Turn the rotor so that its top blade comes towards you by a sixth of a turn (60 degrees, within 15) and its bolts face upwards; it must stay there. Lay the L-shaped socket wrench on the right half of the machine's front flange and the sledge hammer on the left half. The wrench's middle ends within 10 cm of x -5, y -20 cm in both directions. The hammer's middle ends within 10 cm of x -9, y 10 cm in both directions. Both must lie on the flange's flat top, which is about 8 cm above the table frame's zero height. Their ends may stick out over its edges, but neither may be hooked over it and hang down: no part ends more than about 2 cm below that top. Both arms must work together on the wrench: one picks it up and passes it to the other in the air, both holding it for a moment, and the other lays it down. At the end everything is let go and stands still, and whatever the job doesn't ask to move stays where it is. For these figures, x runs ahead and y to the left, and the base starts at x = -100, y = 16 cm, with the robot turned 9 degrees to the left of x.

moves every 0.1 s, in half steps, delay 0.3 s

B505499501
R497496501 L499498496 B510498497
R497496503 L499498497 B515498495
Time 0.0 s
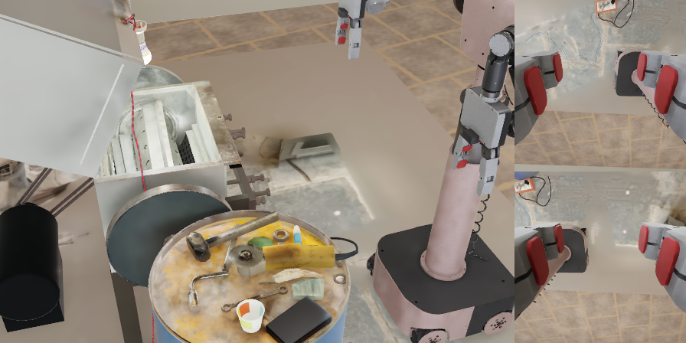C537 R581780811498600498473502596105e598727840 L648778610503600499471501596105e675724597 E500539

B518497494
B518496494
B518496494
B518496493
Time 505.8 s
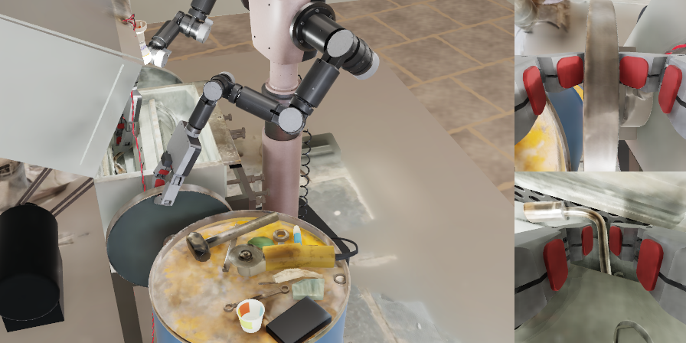C537 R361863766475596489453498588028e423759825 L417821637454588488474499597011e521752644 E490560

R499504504 L496502501501500498500
R499504502 L496502501
hold
hold
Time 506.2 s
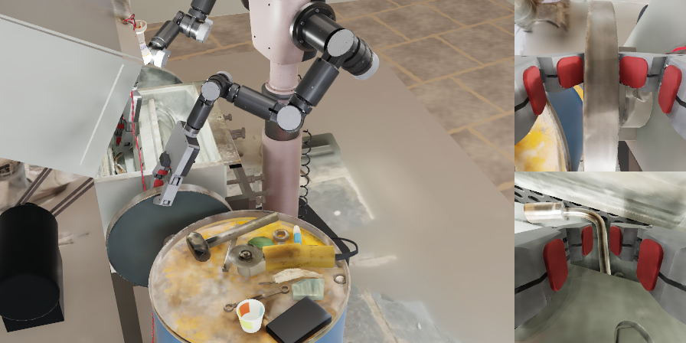C537 R361864766475596489453498588028e423759825 L417821636455589489474499597011e520751644 E490560

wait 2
R499504502
R499504502
R499504502501498498500
R499506502e497488490
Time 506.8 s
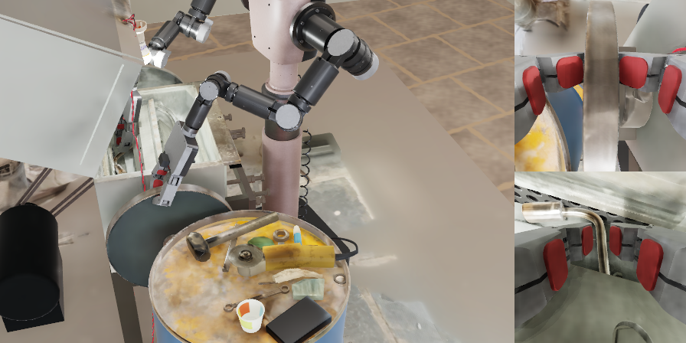C537 R361864766475596489453498588028e423759825 L416821636456589489474499597011e519750645 E490560

hold
R500504500
R500506500
R499506502501498498500
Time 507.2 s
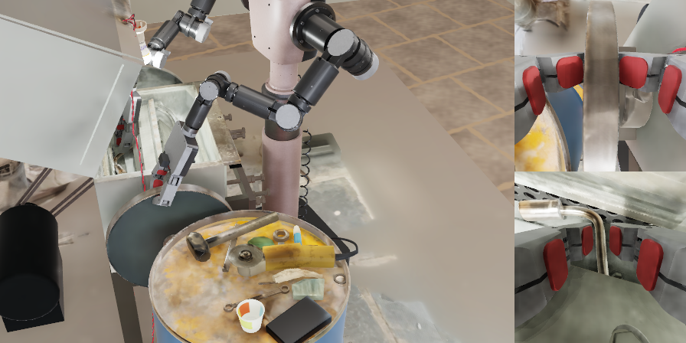C537 R361865767476597489452498588028e423758825 L416821636456589489474499597011e519750645 E490560

R499506502
hold
R500504500
R500504500501498498500
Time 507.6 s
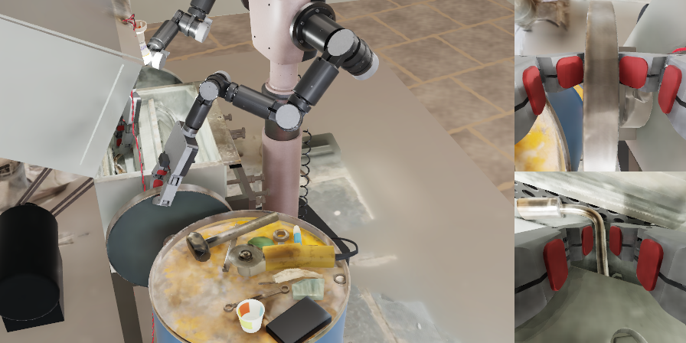C537 R361866767477597489451498587028e423757824 L416821636456589489474499597011e519750645 E490560

R499504502
R497504501
R499504502
hold
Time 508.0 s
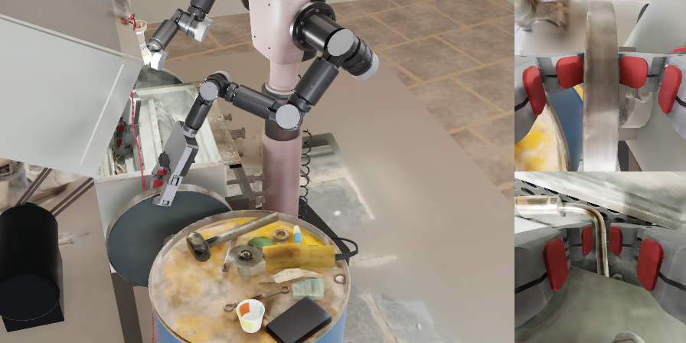C537 R361867767478597489450498587028e422755823 L416821636456589489474499597011e519750645 E490560

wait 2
R500504500
R499506502
R501506503
R502506501
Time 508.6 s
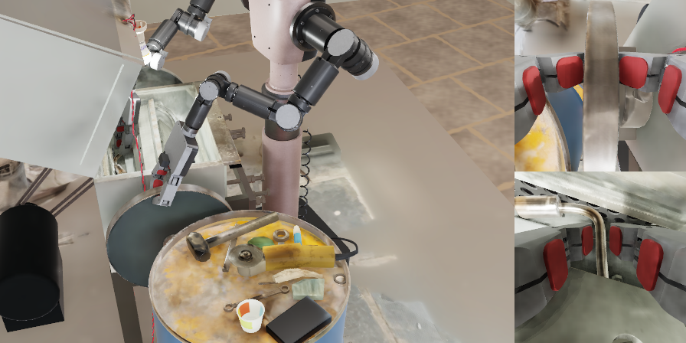C537 R361867767478597489450498587028e422755822 L416821636456589489474499597011e519750645 E490560

R500504500
R499504502
R499506502
R500506500
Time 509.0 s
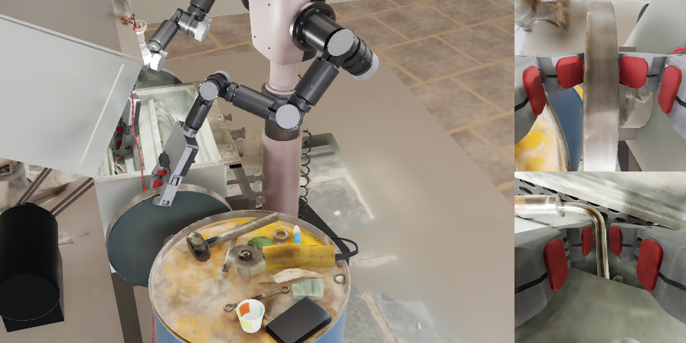C537 R361868767478597489450499587028e422755822 L416821636456589489474499597011e519750645 E490560

R500500500
R500500500
hold
hold
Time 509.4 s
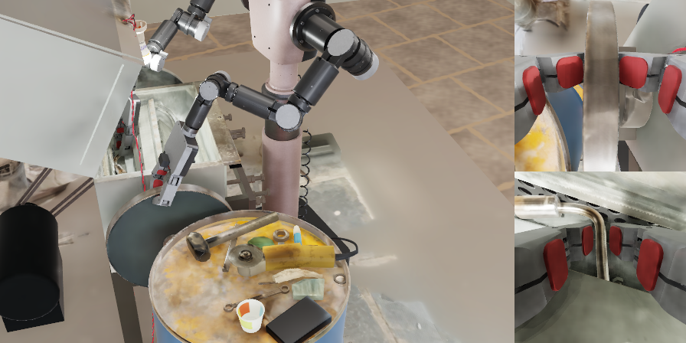C537 R361869766478597489450498587028e423754822 L416821636456589489474499597011e519750645 E490560

R499502502500500500493
R499502502500500500493
hold
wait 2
R500502500500500500492
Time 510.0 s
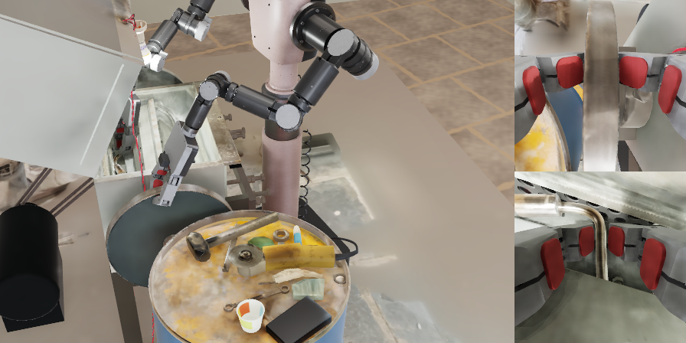C537 R361869767478597489450498587019e423754821 L416821636456589489474499597011e519750645 E490560

R500502500500500500492
R501502503
R500504500
hold
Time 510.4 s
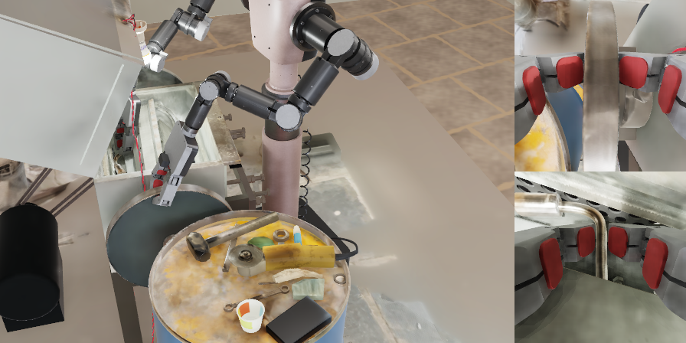C537 R361870767478597489450498587012e423754821 L416821636456589489474499597011e519750645 E490560

R500500500
R500500500
hold
hold
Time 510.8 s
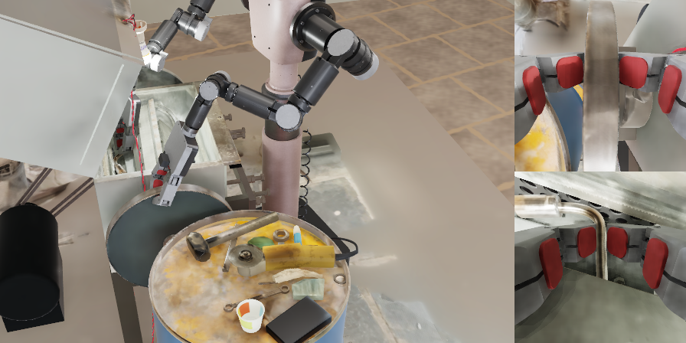C537 R361869766478597489449498586010e423754821 L416821636456589489474499597011e519750645 E490560

hold
hold
R500500500500498500500
R498500499
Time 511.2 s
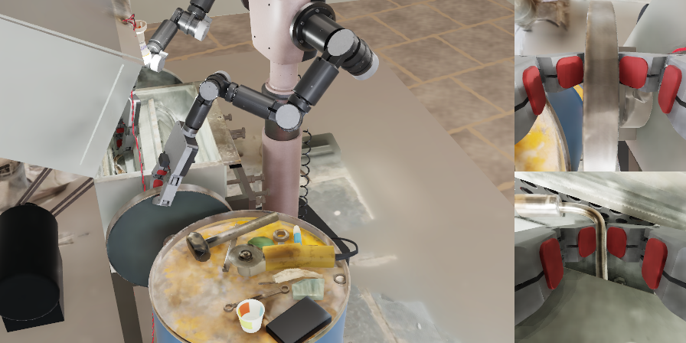C537 R361869766478597489450498586011e423753821 L416821636456589489474499597011e519750645 E490560

R496502501
R498500499
R498500499
R496500499500496500500
R496500499
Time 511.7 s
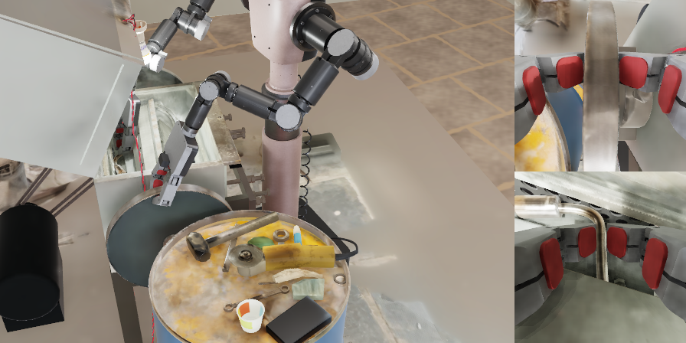C537 R361869766478597489449499586011e423752820 L416821636456589489474499597011e519750645 E490560

R496500499
hold
R500500500
hold
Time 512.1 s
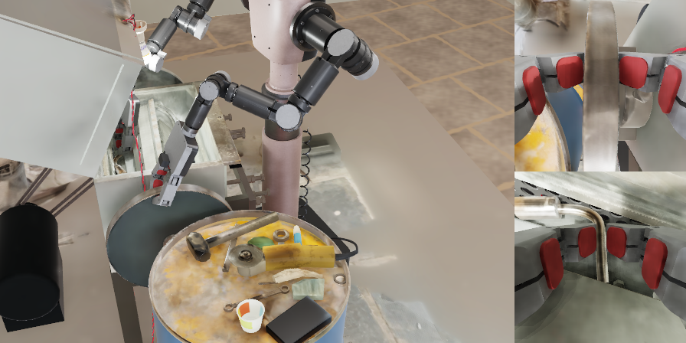C537 R360869765479597489448498586011e422750819 L416821636456589489474499597011e519750645 E490560

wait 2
R498498499
R498496499
R499496502
R497496501
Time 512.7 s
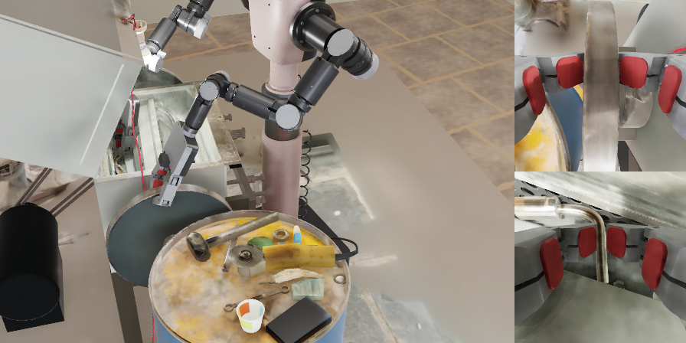C537 R360869765479597489448498585011e422749818 L416821636456589489474499597011e519750645 E490560

R498496499
R500496500
R498496499
R500500500
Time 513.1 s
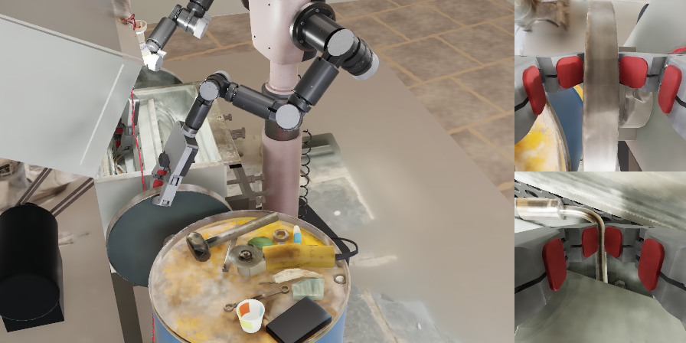C537 R360868764479597488448499585011e422749818 L416821636456589489474499597011e519750645 E490560

R500500500
hold
hold
hold
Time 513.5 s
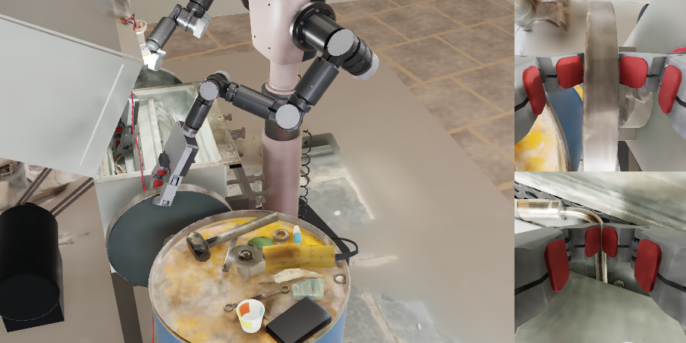C537 R360867765479597489448498585011e422749818 L416821636456589489474499597011e519750645 E490560

hold
hold
R500500500500500500518
R499498502500500500518
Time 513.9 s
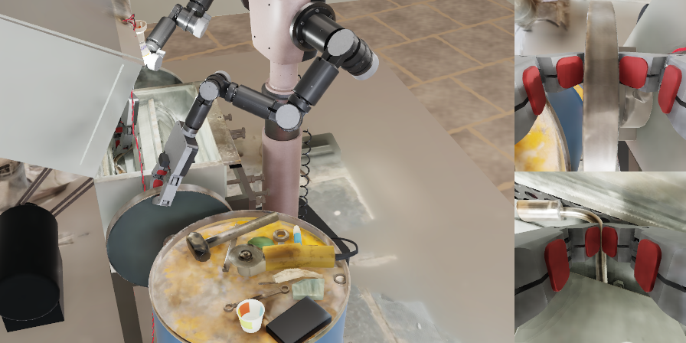C537 R360867765479597489448499585011e422748817 L416821636456589489474499597011e519750645 E490560

R497498501499504502500
R496500499497508503500
hold
R499502502500504500500
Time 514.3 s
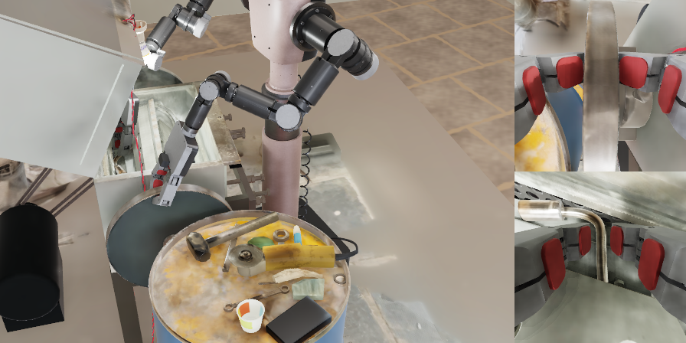C537 R360867764478597489448498586029e422748818 L416821636456589489474499597011e519750645 E490560

R496500501497508501500
R496500501497508503500e501520515
R496502499497508503500
R499504504
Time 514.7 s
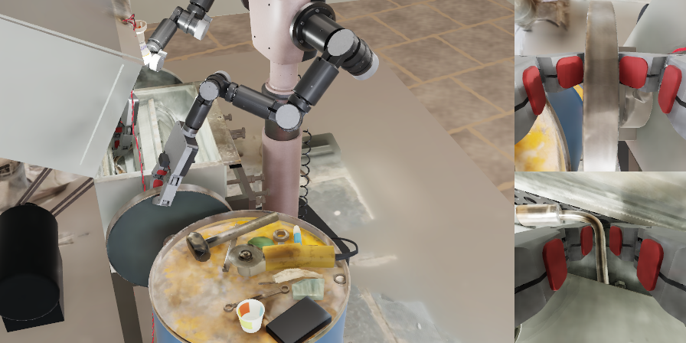C537 R359867764477596488452499588028e423752820 L416821636456589489474499597011e519750645 E490560

R498502499500504500500
R496500499497508501500
Re501512509
hold
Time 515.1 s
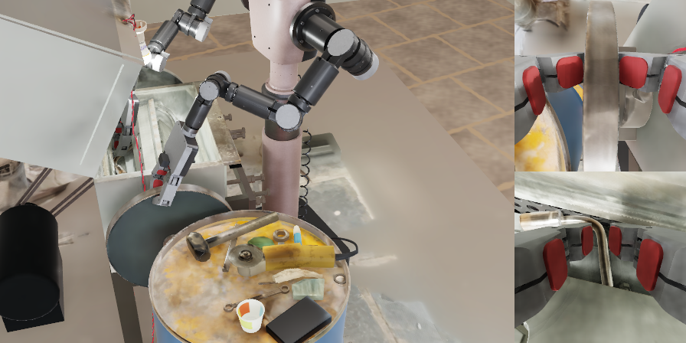C537 R359867764475596487456500590027e423755822 L416821636456589489474499597011e519750645 E490560

hold
hold
hold
hold
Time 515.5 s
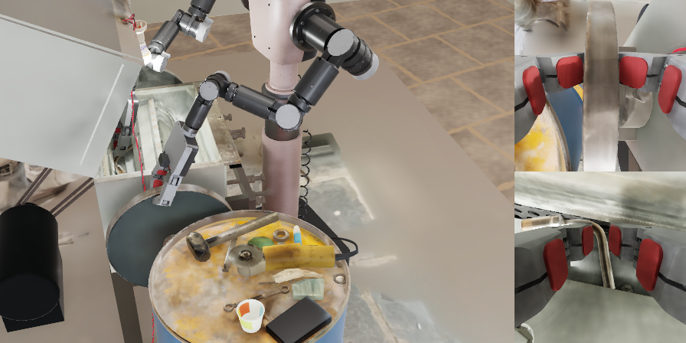C537 R358867763473596487459501591026e423756822 L416821636456589489474499597011e519750645 E490560

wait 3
R499502502500504500507
R499502504500506500507
R501500503500508500500
R499500502500510500500
R499502502500508500500
R499500502500508500500
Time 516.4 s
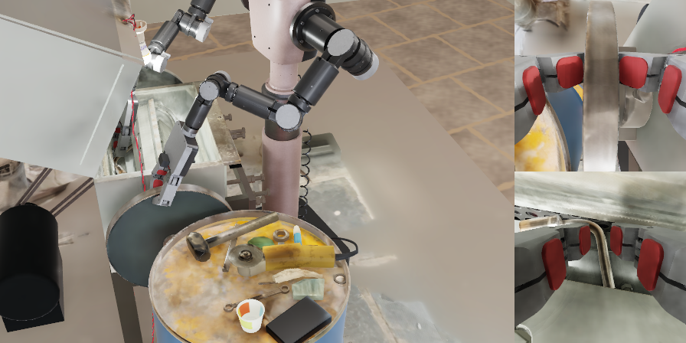C537 R358867764473596488462501593032e423755822 L416821636456589489474499597011e519750645 E490560

R499500502500508500500
R500500500500508500500
hold
hold
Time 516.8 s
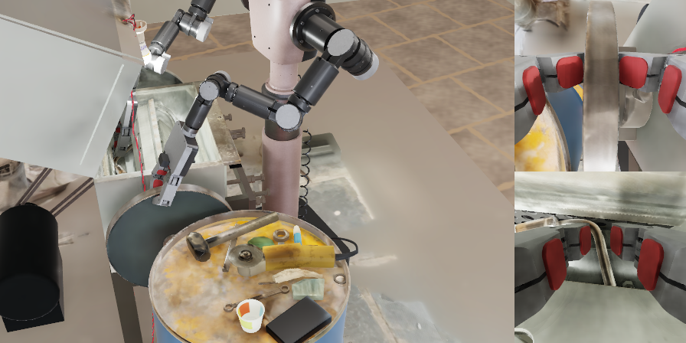C537 R358867765473596490468501595032e424754820 L416821636456589489474499597011e519750645 E490560

hold
hold
R497502501
R496502501
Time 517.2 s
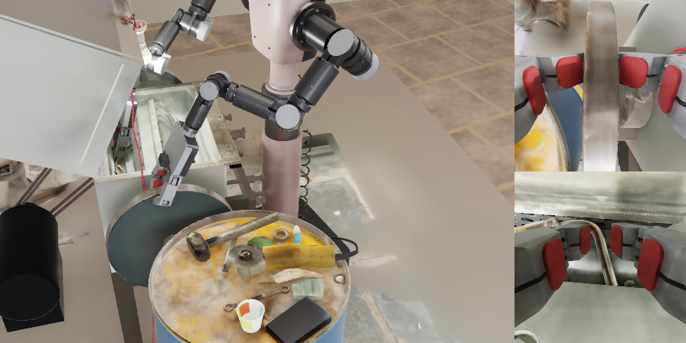C537 R358867764473596491470501596032e424753819 L416821636456589489474499597011e519750645 E490560

R498502499
R498504499
R500500500
R500500500
hold
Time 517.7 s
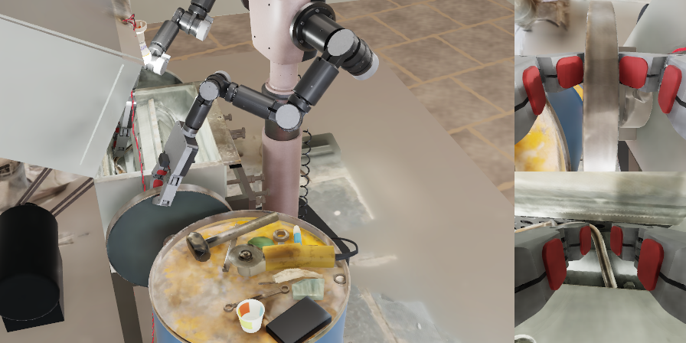C537 R357867764472596491471501596032e424752818 L416821636456589489474499597011e519750645 E490560

hold
hold
hold
hold
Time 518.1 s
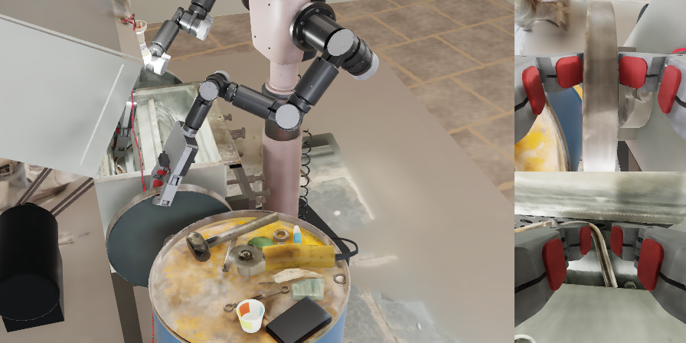C537 R358868764472596491471501596032e424751817 L416821636456589489474499597011e519750645 E490560

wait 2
R500502500
R500504500
hold
R499504502
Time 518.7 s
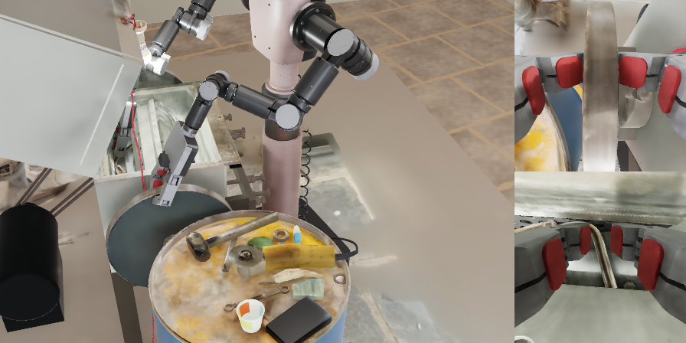C537 R357868765472596491471501596032e424751817 L416821636456589489474499597011e519750645 E490560

R500506500
hold
R500504500
R499504502
